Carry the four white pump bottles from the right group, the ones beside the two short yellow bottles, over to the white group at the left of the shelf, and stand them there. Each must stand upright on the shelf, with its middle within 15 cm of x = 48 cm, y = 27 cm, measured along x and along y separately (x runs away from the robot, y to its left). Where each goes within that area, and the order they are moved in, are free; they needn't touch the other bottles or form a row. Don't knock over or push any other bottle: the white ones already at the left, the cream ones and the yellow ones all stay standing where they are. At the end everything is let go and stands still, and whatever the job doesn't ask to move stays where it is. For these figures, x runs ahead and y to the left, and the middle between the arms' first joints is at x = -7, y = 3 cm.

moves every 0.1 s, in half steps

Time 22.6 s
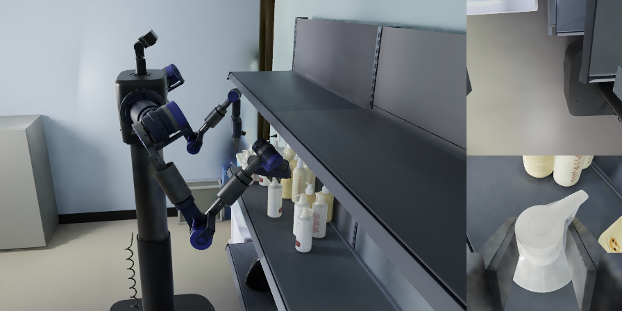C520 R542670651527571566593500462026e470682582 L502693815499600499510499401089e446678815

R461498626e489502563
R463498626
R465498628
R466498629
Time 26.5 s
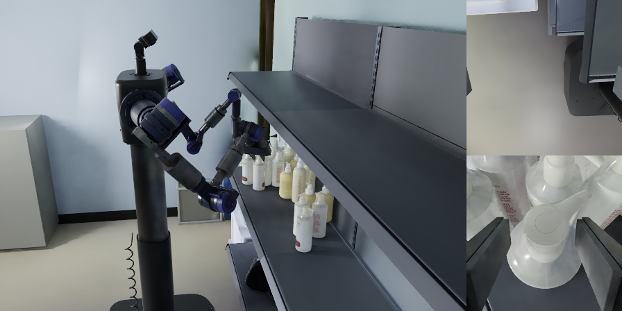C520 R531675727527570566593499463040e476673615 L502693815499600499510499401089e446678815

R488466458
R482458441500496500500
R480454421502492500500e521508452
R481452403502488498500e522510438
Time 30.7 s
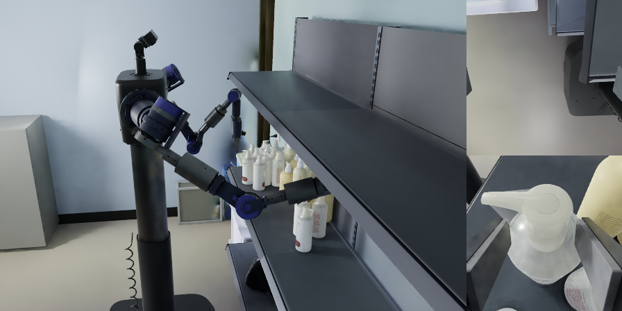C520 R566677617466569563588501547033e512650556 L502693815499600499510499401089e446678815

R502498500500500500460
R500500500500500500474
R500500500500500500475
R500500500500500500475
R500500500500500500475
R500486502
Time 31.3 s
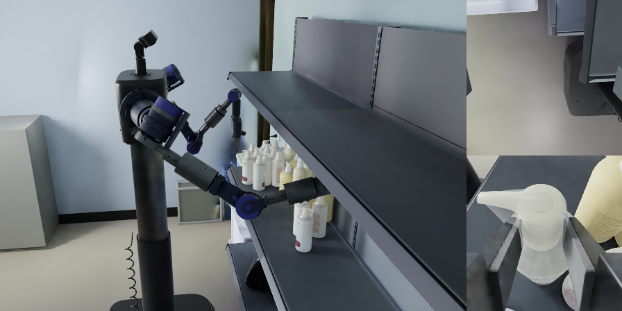C520 R566677617466570563589501546025e512650557 L502693815499600499510499401089e446678815

R500472502
R491472509
R486474516
R468482540
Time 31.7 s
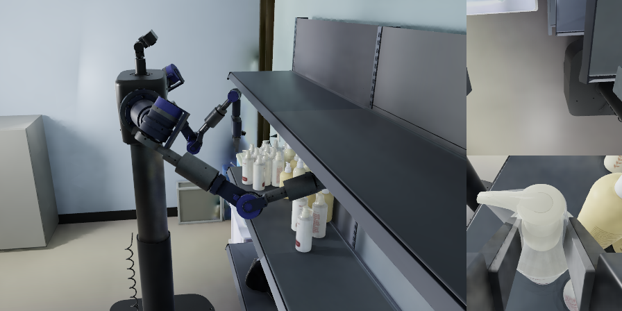C520 R564671620466570563589501546025e512651558 L502693815499600499510499401089e446678815

R454486558502502500490
R439492581502504500490
R430500598
R429504607500502500490
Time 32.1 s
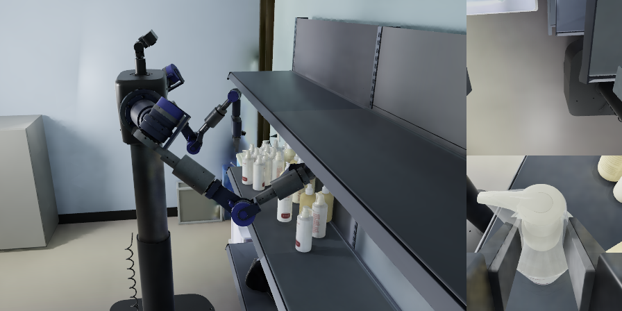C520 R551670638468570564590502544025e505659566 L502693815499600499510499401089e446678815

R433502610500504500490
R434500612500504500490
R438500615500504500490e465532578
R440500615502504498490e465528582
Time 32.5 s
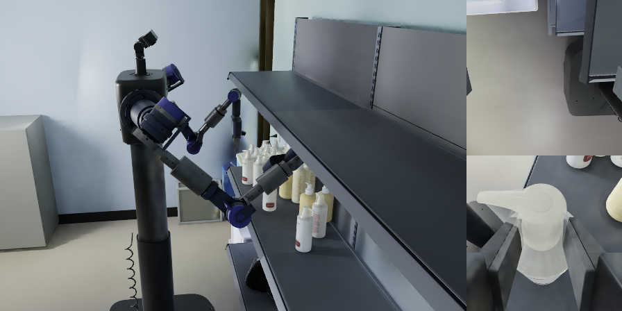C520 R537670663470570565591501540025e499666581 L502693815499600499510499401089e446678815

R440500615502506500490
R440500615500506500490
R442500617500504498490
R440500615500506500490
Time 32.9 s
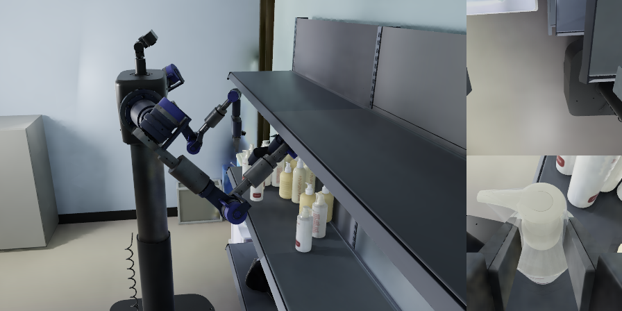C520 R525671688474570566593501536025e491670596 L502693815499600499510499401089e446678815

R440498615500506500490
R436498614502506500490
R434498612502508500490
R432498612500508500490
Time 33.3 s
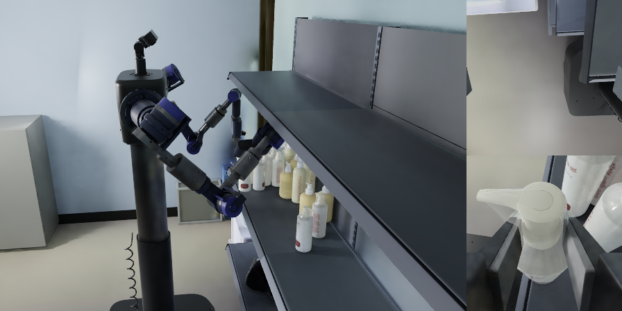C520 R512671712478570568595501530025e483671610 L502693815499600499510499401089e446678815

R431500610500508500490
R436500613500510498490
R442500613500512498490
R462498616500512500490
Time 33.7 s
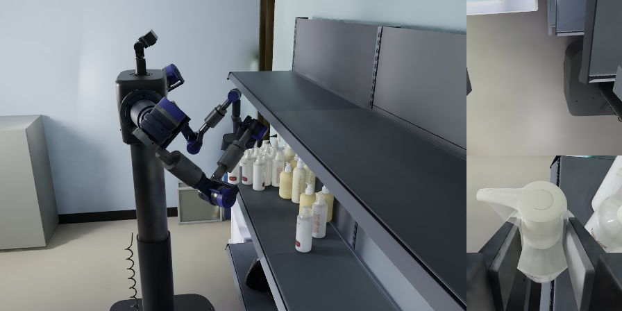C520 R500671737485571569598500521025e475669624 L502693815499600499510499401089e446678815

R480498618500514500490
R499498615502518500490e514462548
R511498612502518500490e528454544
R516500593500516498490
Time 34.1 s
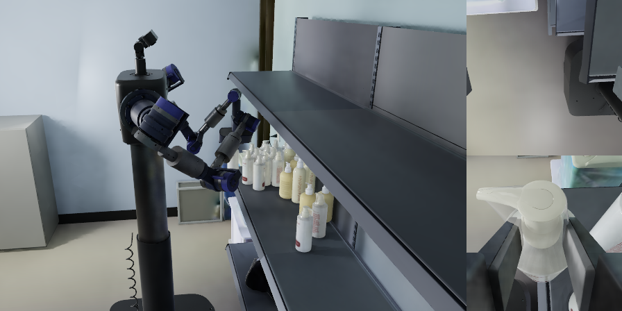C520 R500672760494570571600501508025e476661635 L502693815499600499510499401089e446678815

R512498574498516498490
R507498551500512500490e517470522
R506496533500508500490e527478508
R504500515
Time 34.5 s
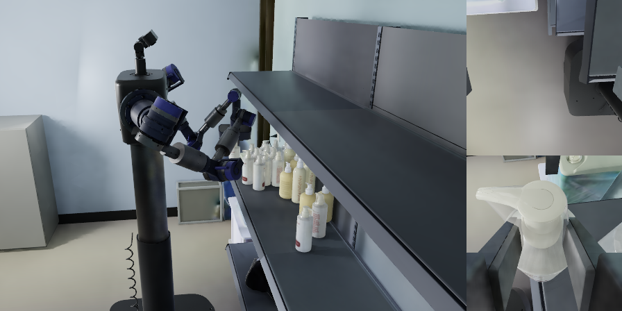C520 R502671770500571571600500500025e479656641 L502693815499600499510499401089e446678815

R501498504
hold
hold
R502500514502504500490
R506500527502508500490
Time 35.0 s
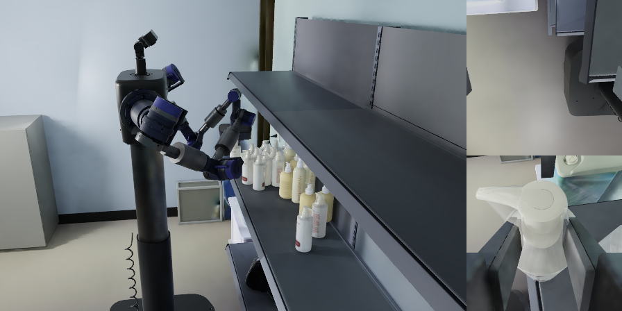C520 R503671773502571571600500497025e479654642 L502693815499600499510499401089e446678815

R510500544500518500490
R515498556500528500490e499464534
R517500539500526498490e507472523
R522504519498522498490
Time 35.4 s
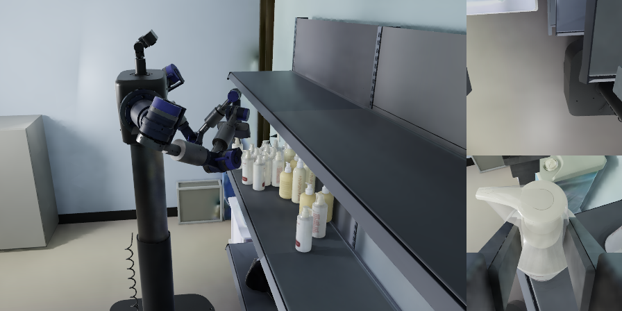C520 R506672781515571569598500478025e478649647 L502693815499600499510499401089e446678815

R528512504500518500490
R533518494500512498490
R521520495500506498490
R508522497
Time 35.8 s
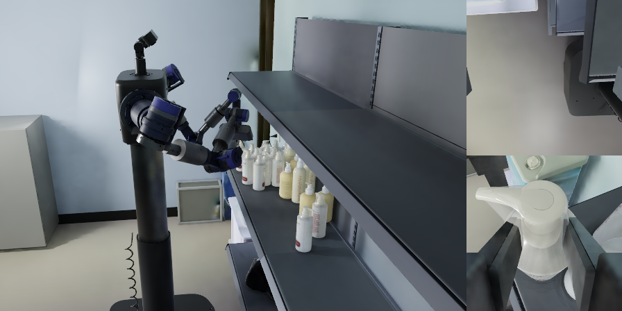C520 R511675781521570568596499471025e479649647 L502693815499600499510499401089e446678815

R502520498
R502516500e513500494
R500508500e513496496
hold
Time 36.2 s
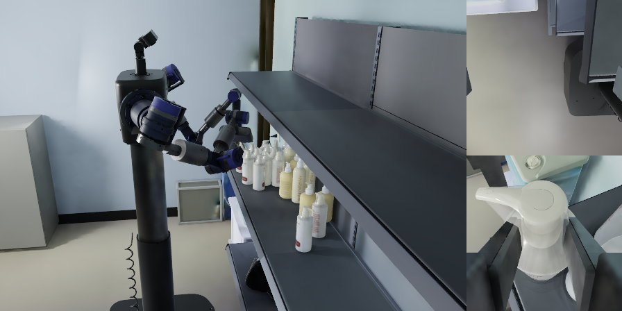C520 R511677781521570568596500471025e480650646 L502693815499600499510499401089e446678815

hold
hold
R502500500500502500516
R500500500500502500516
R500500500500500500509
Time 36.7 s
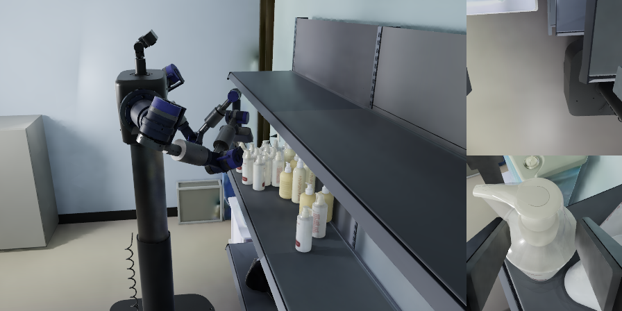C520 R512677781522570568595499470040e480650646 L502693815499600499510499401089e446678815

hold
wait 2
R497490490
R493480479
R488468458
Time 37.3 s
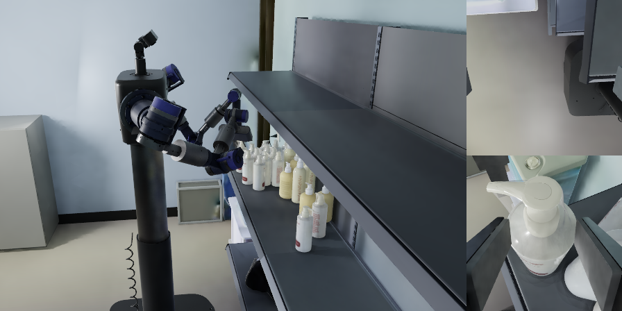C520 R510674778522570568596499471040e481652643 L502693815499600499510499401089e446678815

R486460442500498500500
R482456421502494500500
R479456400502492500500e533534434
R482458391502492498500e536534426
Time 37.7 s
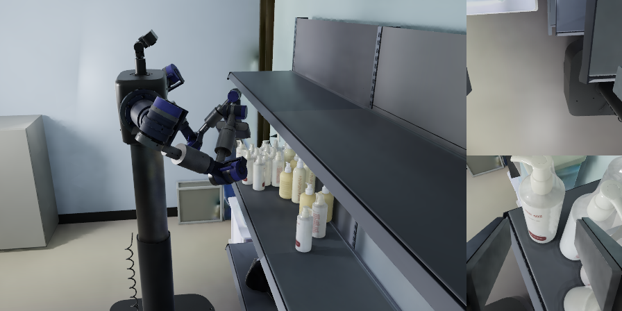C520 R506664760519569570597500475040e485658632 L502693815499600499510499401089e446678815

R489462386502492498500
R504470381502492500500
R516474381502490500500
R530482383502492500500
